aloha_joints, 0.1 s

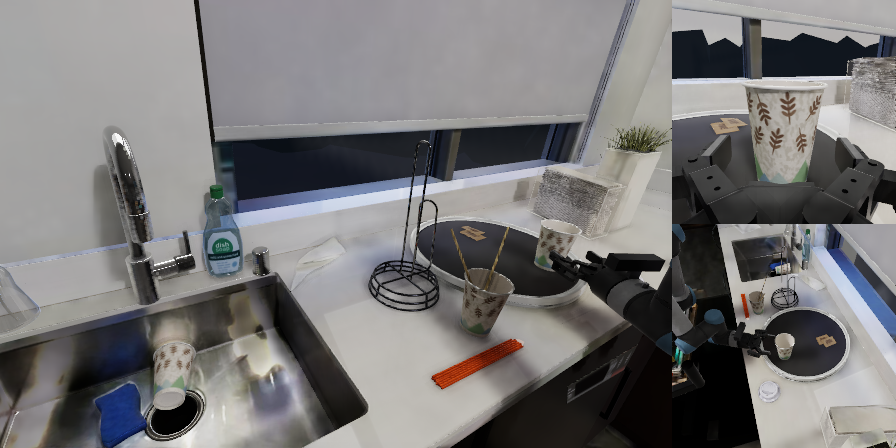R joints -228 -71 134 -62 62 180, 543 -235 90, 94 -35 0, -35 -94 0, 85. Camera 129 555 457, 84 -35 -41, -37 -93 3
[-3.986, -1.240, 2.332, -1.087, 1.080, 3.143, 1.00]

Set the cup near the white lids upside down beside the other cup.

[-3.972, -1.218, 2.300, -1.078, 1.094, 3.143, 1.00]
